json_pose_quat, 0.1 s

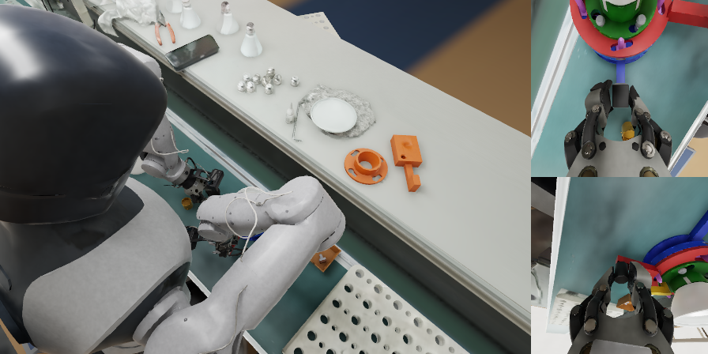R 221 -25 91, 1 0 -100, 81 58 1, 24. L 310 146 73, 27 -56 -79, -90 -43 -1, 26. Camera 64 -334 1065, 38 35 -85, 68 -74 0
{"right": {"position": [0.221, -0.025, 0.091], "rotation": [0.003, 0.458, 0.889, 0.003], "gripper": 0.024}, "left": {"position": [0.310, 0.146, 0.073], "rotation": [0.172, 0.798, -0.507, 0.277], "gripper": 0.026}}

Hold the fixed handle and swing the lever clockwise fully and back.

{"right": {"position": [0.231, -0.052, 0.091], "rotation": [0.003, 0.462, 0.887, 0.001], "gripper": 0.000}, "left": {"position": [0.308, 0.149, 0.072], "rotation": [0.170, 0.799, -0.507, 0.275], "gripper": 0.000}}
